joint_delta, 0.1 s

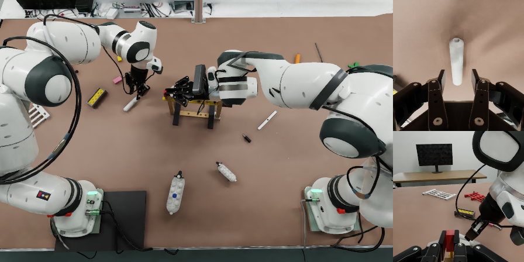R joints 61 30 -10 -111 134 133 -148, 397 141 204, 10 96 -25, 99 -11 -1, 15. L joints -19 37 -10 -102 14 108 5, 470 323 52, -39 32 -87, -65 -76 1, 44. Camera -85 30 1055, 34 0 -94, -1 -100 0

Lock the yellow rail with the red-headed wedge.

R519509480505503497504485 L500500500500500500500499
